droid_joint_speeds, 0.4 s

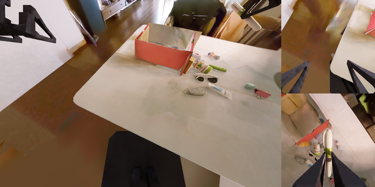R joints -112 64 101 -88 -100 8 73, 607 -353 215, 39 24 -89, 53 -85 0, 16. L joints 85 -74 -65 132 78 56 -89, 477 333 195, 51 0 -86, 1 -100 0, 99. Torso joints 160. Base. Camera 217 26 328, 50 -1 -87, 0 -100 1

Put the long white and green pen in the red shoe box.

[0.00, -0.23, -0.02, 0.04, -0.04, -0.03, -0.09, 1.00, 0.00, 0.00, 0.00, 0.00, 0.00, 0.00, 0.00, 0.01, 0.000, 0.000, 0.000, 0.000]
